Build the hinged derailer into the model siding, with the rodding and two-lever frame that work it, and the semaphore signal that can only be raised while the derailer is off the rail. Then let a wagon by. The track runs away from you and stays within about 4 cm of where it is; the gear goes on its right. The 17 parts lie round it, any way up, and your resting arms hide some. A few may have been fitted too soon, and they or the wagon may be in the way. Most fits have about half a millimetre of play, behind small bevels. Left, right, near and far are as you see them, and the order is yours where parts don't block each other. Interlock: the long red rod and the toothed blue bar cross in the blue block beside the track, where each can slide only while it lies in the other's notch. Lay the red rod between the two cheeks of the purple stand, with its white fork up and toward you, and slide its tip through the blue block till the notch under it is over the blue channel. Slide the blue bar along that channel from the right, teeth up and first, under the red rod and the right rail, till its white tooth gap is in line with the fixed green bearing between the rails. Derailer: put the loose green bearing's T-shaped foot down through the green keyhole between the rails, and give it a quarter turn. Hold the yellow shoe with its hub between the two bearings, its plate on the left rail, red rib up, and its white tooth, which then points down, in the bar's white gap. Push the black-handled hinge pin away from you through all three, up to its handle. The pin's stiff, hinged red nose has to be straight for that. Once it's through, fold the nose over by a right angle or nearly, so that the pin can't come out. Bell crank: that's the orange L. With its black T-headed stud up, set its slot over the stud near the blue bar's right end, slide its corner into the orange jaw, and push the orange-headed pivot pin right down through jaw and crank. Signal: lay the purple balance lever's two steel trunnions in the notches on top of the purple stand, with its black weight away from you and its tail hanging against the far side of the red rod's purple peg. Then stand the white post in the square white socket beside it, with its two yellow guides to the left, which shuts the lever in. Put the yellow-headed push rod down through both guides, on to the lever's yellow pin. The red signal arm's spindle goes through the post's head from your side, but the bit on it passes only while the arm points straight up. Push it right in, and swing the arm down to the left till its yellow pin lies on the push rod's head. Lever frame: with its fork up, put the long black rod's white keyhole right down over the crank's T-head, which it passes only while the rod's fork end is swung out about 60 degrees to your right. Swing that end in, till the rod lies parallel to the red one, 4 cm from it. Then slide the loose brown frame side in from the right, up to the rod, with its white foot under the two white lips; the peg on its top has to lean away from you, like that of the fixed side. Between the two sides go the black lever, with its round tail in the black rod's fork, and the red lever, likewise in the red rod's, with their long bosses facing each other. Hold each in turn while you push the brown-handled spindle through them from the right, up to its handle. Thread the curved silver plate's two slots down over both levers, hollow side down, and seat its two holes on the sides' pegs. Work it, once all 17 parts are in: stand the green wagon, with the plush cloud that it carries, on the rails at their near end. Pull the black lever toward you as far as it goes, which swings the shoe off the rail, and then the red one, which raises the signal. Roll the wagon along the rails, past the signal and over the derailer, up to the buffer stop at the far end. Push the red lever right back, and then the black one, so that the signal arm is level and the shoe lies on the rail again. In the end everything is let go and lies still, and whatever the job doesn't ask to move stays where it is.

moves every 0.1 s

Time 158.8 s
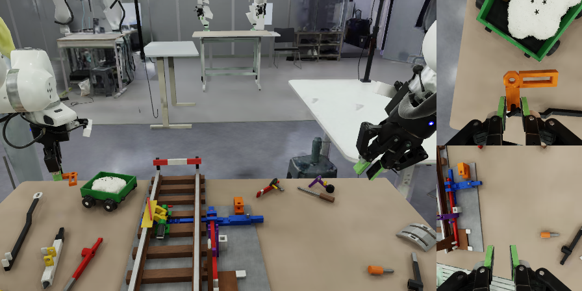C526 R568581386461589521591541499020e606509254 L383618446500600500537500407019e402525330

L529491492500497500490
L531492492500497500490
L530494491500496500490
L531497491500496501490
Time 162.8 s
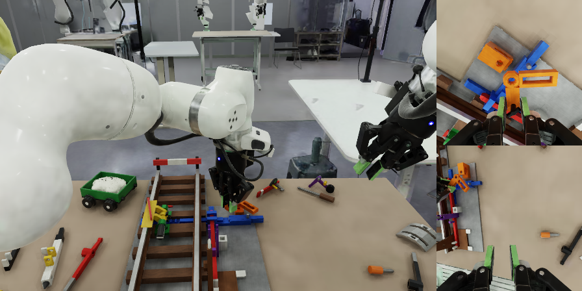C526 R568581386461589521591541499020e606509254 L504624416498600500567501426019e437536320

L505508500
L503506500
L503506500500499499490
L504508500
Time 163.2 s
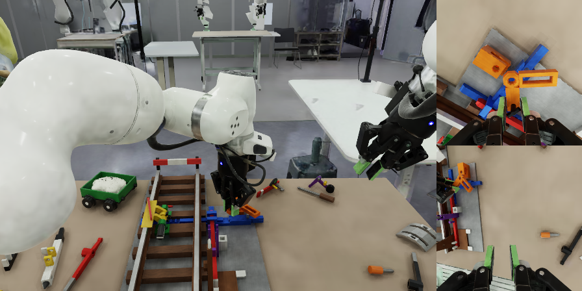C526 R568581386461589521591541499020e606509254 L505627416499600500568501426019e437537321

L503506500
L502502500
hold
hold
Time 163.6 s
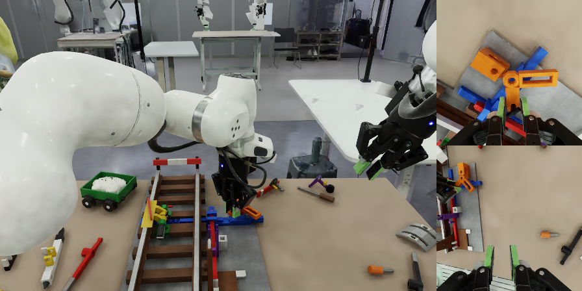C526 R568581386461589521591541499020e606509254 L505628416499600500568501426019e438538321

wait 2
L500503500
L500505500500499501490
L500507500
L501506500
L500506501
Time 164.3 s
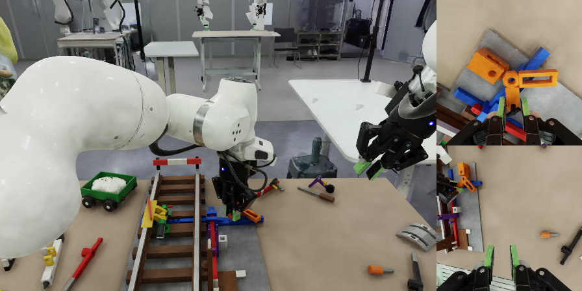C526 R568581386461589521591541499020e606509254 L505630416498600500568501427019e438539321

L500506501
L500504500
hold
hold
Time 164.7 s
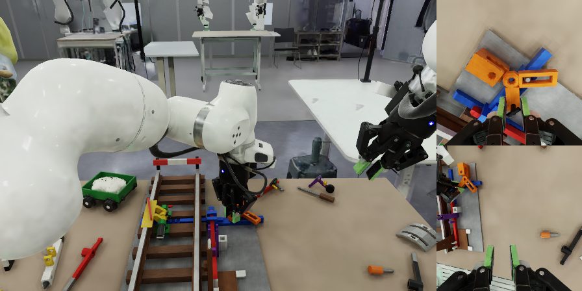C526 R568581386461589521591541499020e606509254 L505631416498600500568501427019e438539321

hold
L499500503501505499490
L498500505501511499490
L497501508500514500490
L497500509500514500490
